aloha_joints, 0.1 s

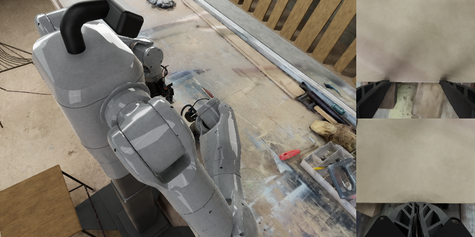R joints -75 -50 41 -119 -23 48 69, 251 -33 28, -2 38 -93, 100 6 0, 0. L joints 89 -30 -57 -126 16 46 -66, 238 160 33, 1 -26 -97, -100 -6 0, 70. Camera -105 -416 840, 36 49 -79, 81 -59 1
[1.560, -0.516, -0.990, -2.199, 0.281, 0.803, -1.149, 0.89, -1.312, -0.877, 0.711, -2.081, -0.402, 0.837, 1.198, 0.00]

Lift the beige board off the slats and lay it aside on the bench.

[1.548, -0.529, -0.976, -2.211, 0.290, 0.805, -1.158, 0.89, -1.305, -0.885, 0.700, -2.084, -0.410, 0.845, 1.205, 0.00]
